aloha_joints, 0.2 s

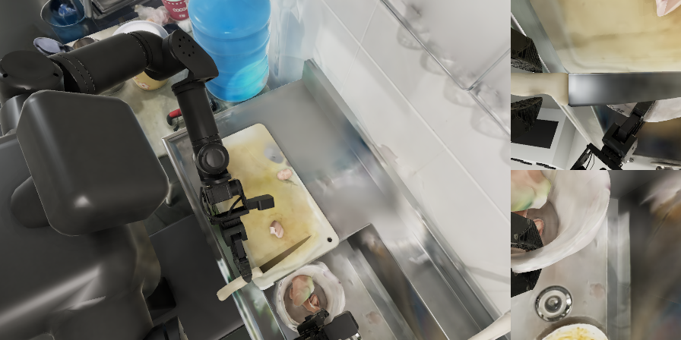R joints 3 -67 44 -105 -80 13 -30, 333 -364 60, 50 -1 -87, -1 -100 0, 9. L joints 113 150 59 -110 143 1 6, 173 -153 180, -17 -81 -56, 3 -57 82, 32. Camera 172 -211 1080, 18 33 -93, 88 -48 0
[1.979, 2.626, 1.028, -1.913, 2.498, 0.022, 0.109, 0.34, 0.056, -1.170, 0.762, -1.825, -1.393, 0.227, -0.531, 0.10]

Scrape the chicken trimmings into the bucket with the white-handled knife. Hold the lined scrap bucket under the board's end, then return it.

[1.936, 2.530, 1.008, -1.944, 2.482, 0.076, 0.074, 0.00, 0.056, -1.170, 0.762, -1.825, -1.393, 0.227, -0.531, 0.00]
